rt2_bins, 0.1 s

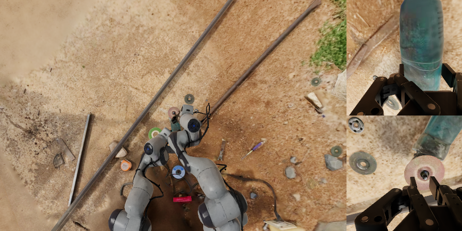R 675 -306 142, 31 11 -95, -21 98 4, 27. L 572 -245 40, 8 -54 -84, 31 81 -50, 64. Camera 609 -252 1548, 5 -2 -100, -39 -92 0

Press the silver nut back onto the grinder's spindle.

0 124 109 127 125 136 128 102 128 128 128 128 128 128 188
